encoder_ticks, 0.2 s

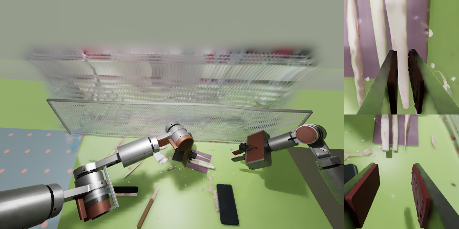R joints 125 -56 -111 -88 70 88 -49, 468 -291 130, 20 54 -82, 94 -35 0, 30. L joints -124 -113 152 -52 -24 72 50, 502 -82 35, 7 -28 -96, -93 34 -17, 9. Torso joints 84. Base. Camera 61 -1 814, 71 1 -71, 1 -100 -1
3471,1415,790,1051,2846,3045,1494,30,640,758,3776,1458,1779,2863,2616,9,84,0,0,2048

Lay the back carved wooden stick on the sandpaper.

3471,1415,790,1051,2846,3045,1494,30,643,756,3776,1471,1781,2852,2620,0,84,0,0,2048
